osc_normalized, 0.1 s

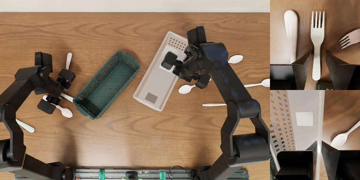R 403 -177 80, 9 17 -98, -43 -88 -19, 6. L 325 311 12, 0 0 -100, 90 -43 0, 32. Camera 150 -6 753, 27 1 -96, 2 -100 0

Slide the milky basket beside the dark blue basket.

[0.000, 0.000, 0.000, 0.000, 0.000, 0.000, 1.00, 0.000, 0.002, 0.002, 0.000, 0.000, 0.000, 0.25]
